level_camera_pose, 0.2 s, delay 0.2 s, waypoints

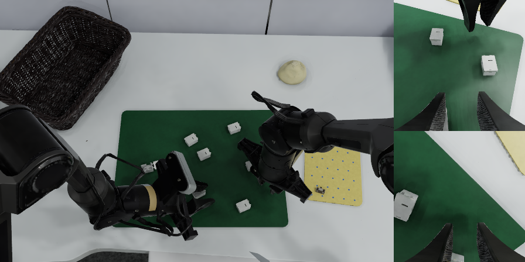R 141 824 356, 3 100 1, 70 -1 -71, 22. L 9 816 328, 76 57 30, 37 0 -93, 29. Camera 866, -1 86 50, 100 1 0
R535706339503600501570499429022 L502704332576557530537500407029

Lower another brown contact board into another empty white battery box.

R544704345502600500591498458023 L494703335574558533541500409030
